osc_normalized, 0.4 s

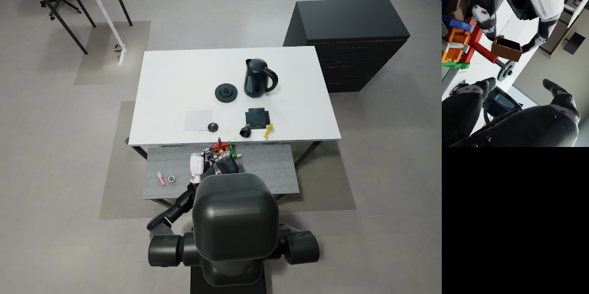R 404 40 179, 88 22 -42, 23 57 79, 59, tips -1 91 170, -5 168 181, -10 98 117, -31 99 119, -48 100 120. L 428 77 130, 70 -67 -23, 49 22 84, 39, tips -7 107 159, -6 170 168, 8 110 110, 33 113 109, 41 114 111. Camera 40 24 1092, 40 1 -92, -2 -100 -2

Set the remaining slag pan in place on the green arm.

[0.000, 0.000, 0.000, 0.000, 0.000, 0.000, -0.44, 0.000, 0.000, 0.000, 0.000, 0.000, 0.000, 0.000, 0.000, 0.000, 0.000, 0.000, 0.000, 0.000, 0.000, 0.000, 0.037, -0.058, 0.059, -0.194, 0.016, 0.086, 1.00, 0.000, 0.000, 0.000, 0.000, 0.000, 0.000, 0.000, 0.000, 0.000, 0.000, 0.000, 0.000, 0.000, 0.000, 0.000]
